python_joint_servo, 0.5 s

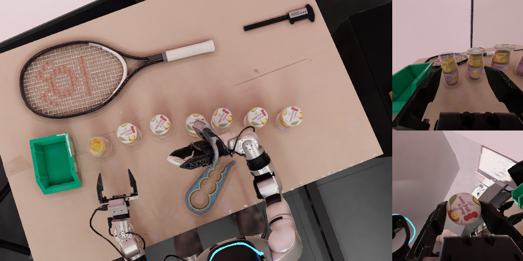R joints -58 -16 2 25 92 67 37, 297 52 286, -2 88 47, 49 41 -77, 59. L joints 3 31 12 -6 -27 -7 -17, 325 243 120, 98 -17 10, -16 -98 -10, 79. Camera 250 20 1392, 10 -3 -99, -32 -95 0
right.servo_j([-1.020, -0.287, 0.037, 0.430, 1.611, 1.167, 0.648])
right.gripper.move(0.059)
left.servo_j([0.050, 0.541, 0.214, -0.103, -0.477, -0.124, -0.291])
left.gripper.move(0.079)

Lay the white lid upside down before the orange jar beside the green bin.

right.servo_j([-1.199, -0.090, 0.147, 0.921, 1.571, 1.194, 1.030])
right.gripper.move(0.044)
left.servo_j([0.046, 0.601, 0.202, -0.406, -0.398, -0.404, -0.490])
left.gripper.move(0.071)
